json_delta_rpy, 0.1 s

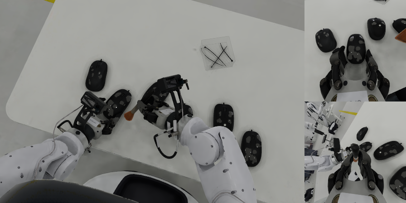R 437 104 149, 32 86 -39, 61 -50 -62, 14. L 426 203 27, 85 -28 -44, -31 -95 0, 57. Camera 137 -27 1121, 31 10 -95, 31 -95 0

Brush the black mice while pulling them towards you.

{"right": {"grip": 0.00}, "left": {"position": {"x": -0.9, "y": -0.1, "z": -0.1}, "grip": 0.14}}
